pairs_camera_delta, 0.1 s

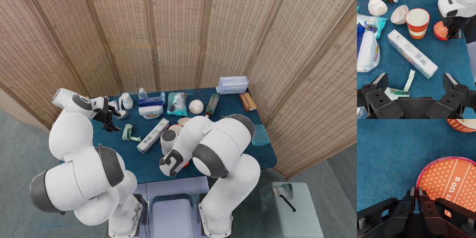R -47 255 1174, 0 54 84, 95 -27 17, 4. L -325 18 1037, 58 36 73, 13 84 -52, 85. Camera 1172, 1 -54 -84

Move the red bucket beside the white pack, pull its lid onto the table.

R: position x=-1 y=+2 z=+7 rotation rx=+0.1 ry=+0.2 rz=+0.4 grip=-4 | L: position x=-8 y=+2 z=-3 rotation rx=-0.6 ry=+0.1 rz=+1.1
